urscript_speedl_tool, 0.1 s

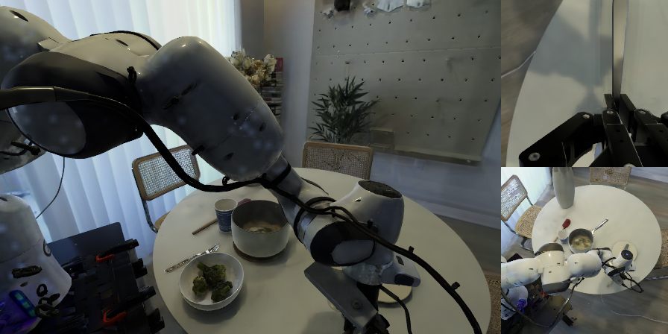R 214 538 354, -1 100 -4, -50 3 87, 8. Camera 590, -1 39 92, 100 2 0

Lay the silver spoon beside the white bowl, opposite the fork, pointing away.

speedl(in_tool([0.040, 0.032, -0.190, 0.00, 0.02, -0.04]), a=5)
rq_move(255)
